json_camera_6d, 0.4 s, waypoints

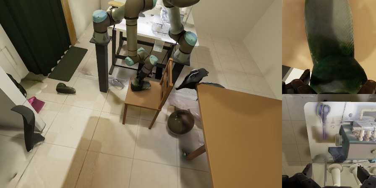R 554 -860 1286, -11 18 98, -97 -22 -7, 88. L -40 -105 1391, -46 60 65, 18 79 -59, 86. Camera 1536, 16 -61 -78
{"right": {"position": [0.554, -0.860, 1.286], "rotation": [-0.207, 0.958, -0.201, -0.972, -0.224, -0.068], "gripper": 0.088}, "left": {"position": [-0.040, -0.105, 1.391], "rotation": [0.866, 0.153, 0.475, 0.183, 0.788, -0.588], "gripper": 0.086}}

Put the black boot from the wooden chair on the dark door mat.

{"right": {"position": [0.554, -0.860, 1.286], "rotation": [-0.207, 0.958, -0.201, -0.972, -0.224, -0.068], "gripper": 0.088}, "left": {"position": [-0.040, -0.105, 1.389], "rotation": [0.865, 0.148, 0.480, 0.192, 0.786, -0.588], "gripper": 0.055}}
